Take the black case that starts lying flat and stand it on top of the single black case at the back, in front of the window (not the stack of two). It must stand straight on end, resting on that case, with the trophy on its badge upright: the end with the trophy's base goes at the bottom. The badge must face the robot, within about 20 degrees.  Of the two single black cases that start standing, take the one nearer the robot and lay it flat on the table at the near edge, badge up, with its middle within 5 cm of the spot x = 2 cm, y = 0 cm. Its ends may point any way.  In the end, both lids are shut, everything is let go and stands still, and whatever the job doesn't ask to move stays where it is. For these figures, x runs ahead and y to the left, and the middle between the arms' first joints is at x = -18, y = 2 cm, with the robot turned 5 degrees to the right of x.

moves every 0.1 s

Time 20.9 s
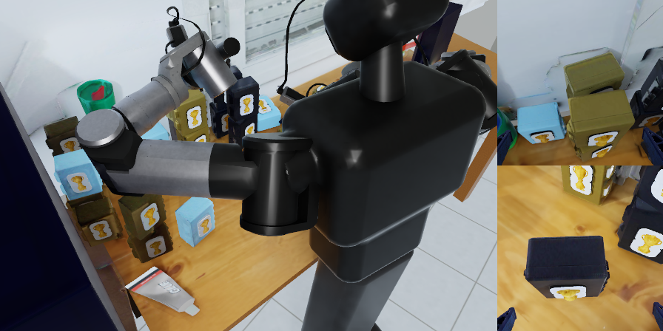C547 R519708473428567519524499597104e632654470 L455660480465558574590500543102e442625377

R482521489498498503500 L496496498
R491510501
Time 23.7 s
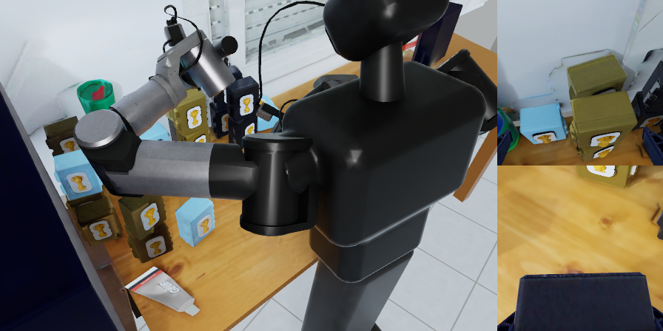C547 R509717466437576515537512592090e615666468 L455660479466558574591500542102e442624376

R523487463482518490490
R525493471482521490490
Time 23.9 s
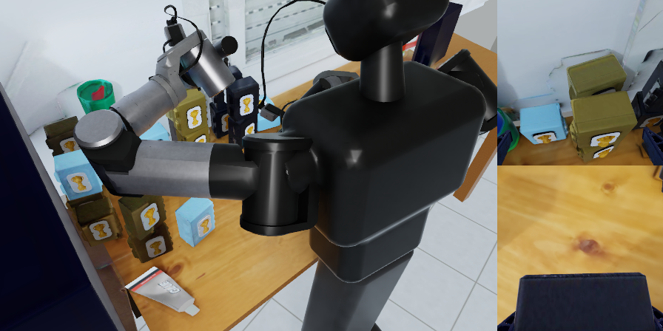C547 R515716459446583513552521583090e612668467 L455660479466558574591500542102e442624376

R522495479482523492490e490514487
R520499486482525494490e496514486
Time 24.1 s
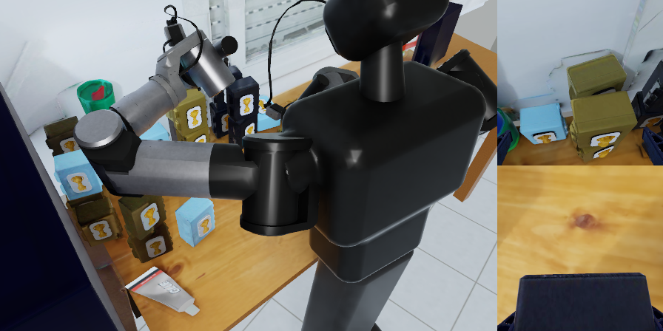C547 R519715456453587511567527569090e610670465 L455660479466558574591500542102e442624376

R519502488482526495490
R518503491482525496490
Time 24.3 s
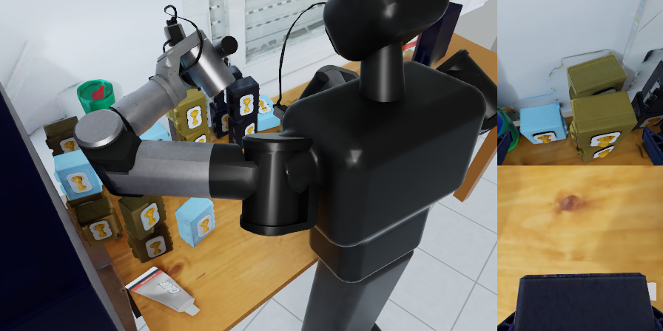C547 R523716454458590508580532551090e610672462 L455660479466558574591500542102e442624376

R516503491482525497490
R517505491482526496490e511503495
